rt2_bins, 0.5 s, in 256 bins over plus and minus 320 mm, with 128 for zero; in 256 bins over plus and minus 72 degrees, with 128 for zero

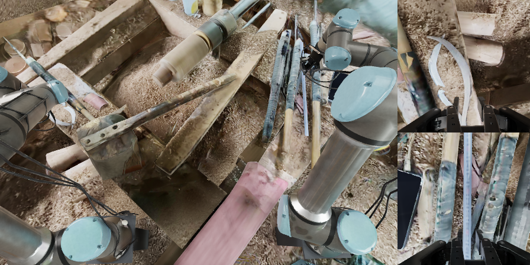R 669 -446 93, 9 0 -100, 11 99 1, 26. L 526 732 94, 20 15 -97, -59 80 0, 35. Camera -17 48 968, 42 1 -91, -2 -100 -2

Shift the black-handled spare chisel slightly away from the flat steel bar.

0 128 128 114 128 128 127 179 128 128 128 128 128 128 152
